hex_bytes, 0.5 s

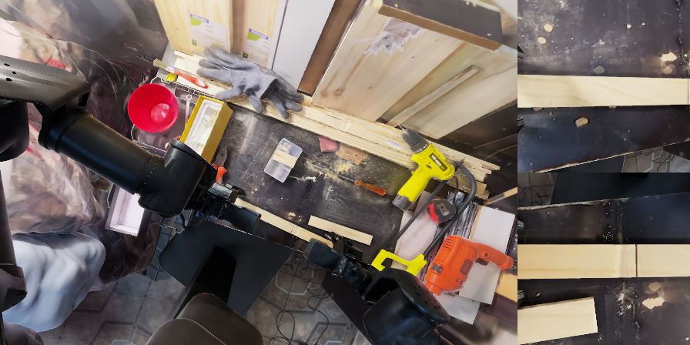R 204 703 -210, -17 98 7, 43 1 90, 51. L -61 699 -82, 33 93 -16, -42 0 -91, 49. Camera 718, 1 100 1, 100 -1 0

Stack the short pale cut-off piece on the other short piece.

7F98057FC80080080088080D7FC7FE810813801D9B
